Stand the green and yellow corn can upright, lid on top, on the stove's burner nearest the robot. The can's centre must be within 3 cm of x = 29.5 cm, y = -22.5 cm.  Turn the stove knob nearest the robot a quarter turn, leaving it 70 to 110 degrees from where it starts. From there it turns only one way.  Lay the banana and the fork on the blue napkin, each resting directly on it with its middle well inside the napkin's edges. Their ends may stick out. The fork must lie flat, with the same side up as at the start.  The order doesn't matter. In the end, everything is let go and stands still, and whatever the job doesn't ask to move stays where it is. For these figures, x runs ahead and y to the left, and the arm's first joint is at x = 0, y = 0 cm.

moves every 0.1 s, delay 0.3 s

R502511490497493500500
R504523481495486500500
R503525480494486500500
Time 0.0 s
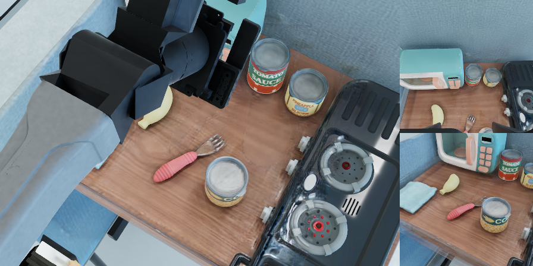C566 R503643336539566564587497450073

R499536479491480502500
R499543479490476503500
R498538482491480503500
R496540482491478503500
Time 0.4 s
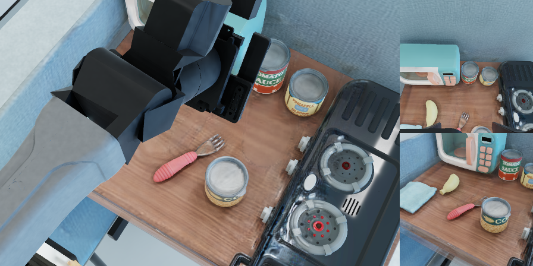C566 R507646331535567566590495458073

R497543480490475503500
R497540482491480503500
R498544482490478504500
R498546480490475504500
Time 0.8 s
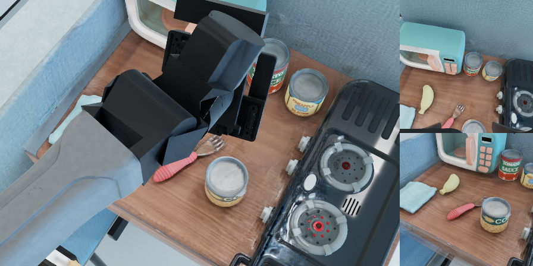C566 R509653325523571566596492474073

R498541482491480504500
R498542481492478503500
R499543479492476503500
R498538481493481504500
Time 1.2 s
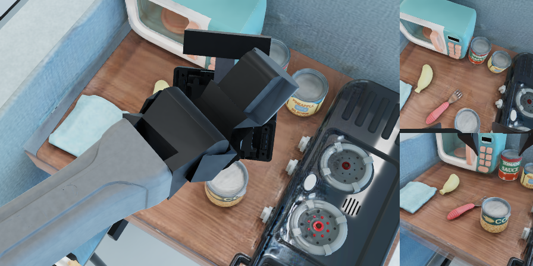C566 R512662320511577563599493492073

R497539482493480504500
R496536483494480503500
R497537481493481504500
R495530486495485504500
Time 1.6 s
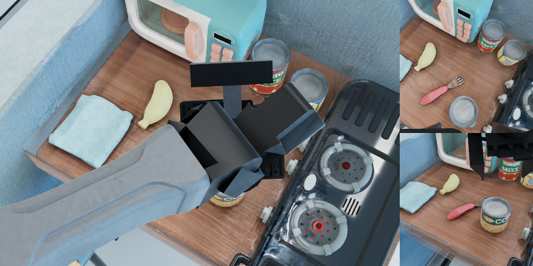C566 R514669316500581559599493510073

R495527488496487504500
R495525489496488504500
R495526488496490505500
R495524489496491504500
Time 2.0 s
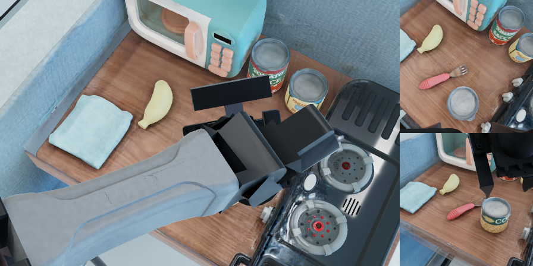C566 R516675313492583555597493524073

R495521490496492504500
R493521490496492505500
R494522489496493505500
R496520489496493504500
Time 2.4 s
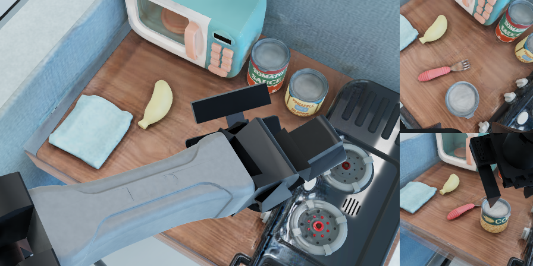C566 R517679311488585552595494532073

R495518490496495504500
R493515492497496505500
R493513493497498504500
R493512493497499504500
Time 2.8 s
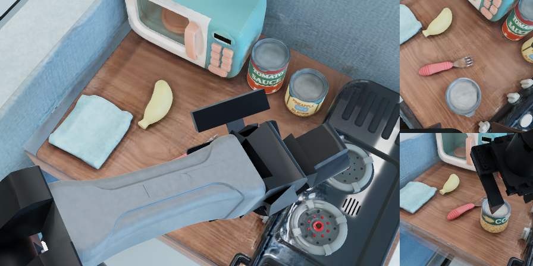C566 R517682310485585550593495537073

R493512493497499504500
R493512493497499504500
R493512493497499504500
R494509494497499504500
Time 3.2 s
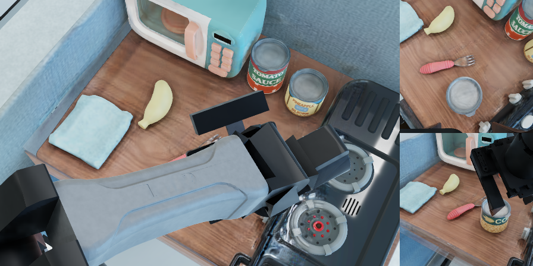C566 R517682310484585550592495538073

R496506496
R499502498
hold
hold
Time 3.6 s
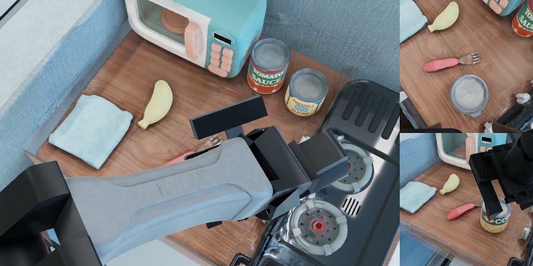C566 R516685309480586547592499540073

hold
R500510505
R500520509
R497528514
R491530515
R488522522
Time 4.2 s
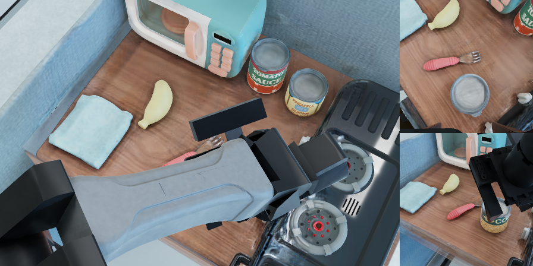C566 R517687309481586548592498540073

R488514525499502502500
R490507525500503502500
R491503521500503502500
R493502513499503502500
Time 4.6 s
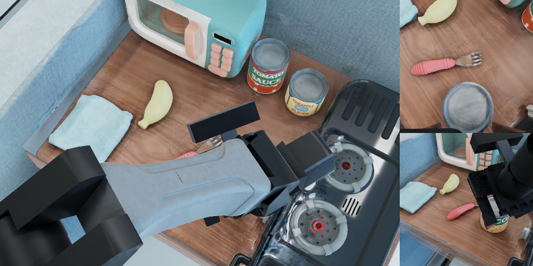C566 R515696315481586547591498541073

R496501508
R498500506
R499500506
R499499506
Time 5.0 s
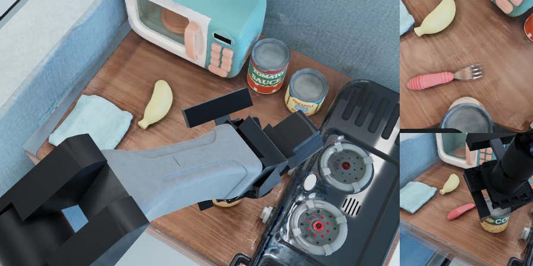C566 R513697318480586547592499540073

R499499506
R499499505
R500499504
R501499503501500500476
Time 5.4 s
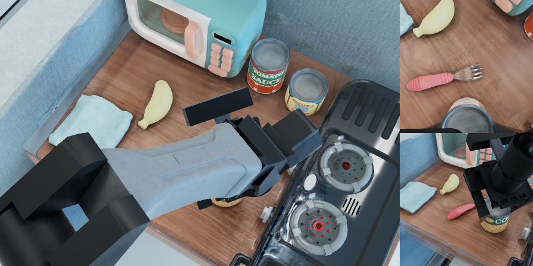C566 R513697319481586546592500539073

R501499502501500500476
R502499501501500500486
R502499501501500500488
R502499501501500499488
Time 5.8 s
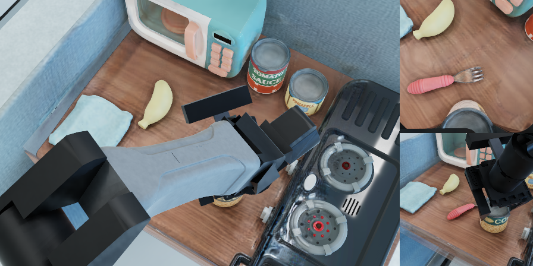C566 R513697319480586547592500538063

R502499501501500499488
R504478504501498500490
R507456506501497500490
R517447503502495498490
R526448499505494495490
R531464488505494495490
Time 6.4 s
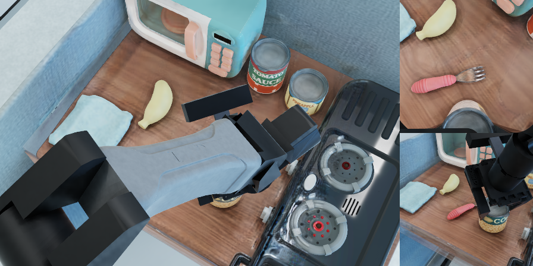C566 R511693319477587544592505539063

R536478481504494496490
R533489482503494497490
R534494483503493497490
R535493482504493497490
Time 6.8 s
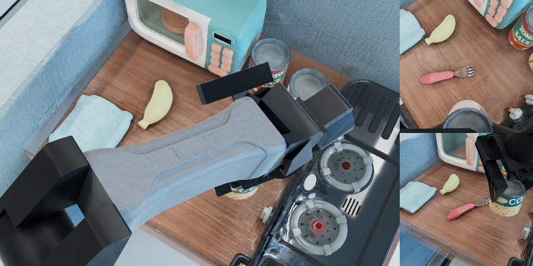C566 R520680316477587544591503541063

R538493481504493497490
R540493481504493497490
R538494483504493497490
R534494485503493497490
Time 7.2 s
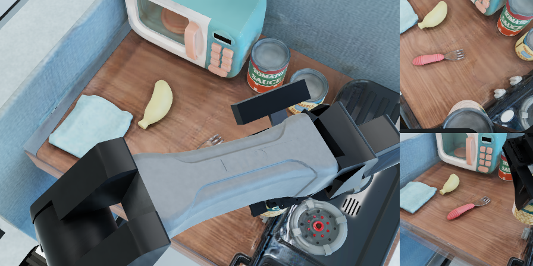C566 R531680309476587544590503544063

R526495488503494497490
R521498490503495497490
R516501490502496497490
R513503490501497498490
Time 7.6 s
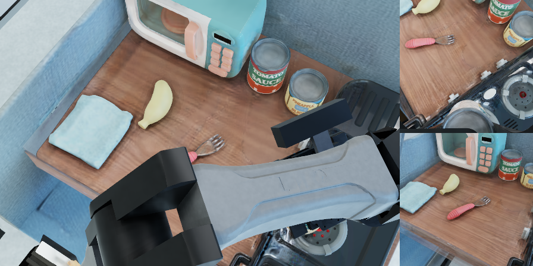C566 R542679304474586544588502548063

R510502492501497499490
R508503494
R505503495
R504503496
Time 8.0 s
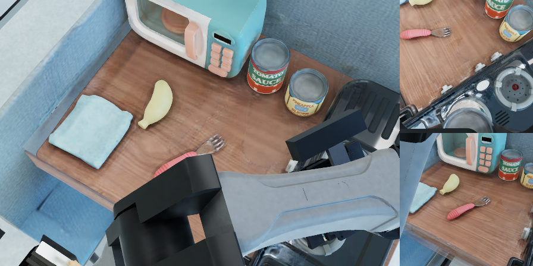C566 R546681302474586544586500550063

R503505496
R503508496
R501507496
R498506495
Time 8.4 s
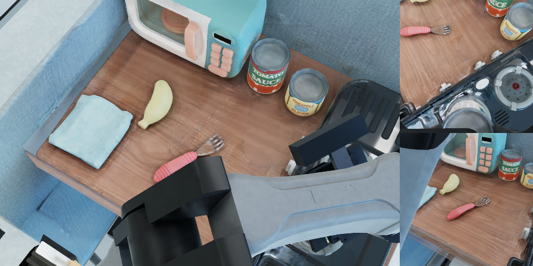C566 R547682302474586544586500551063

R497504494
R497504494
R497504494
R497504494
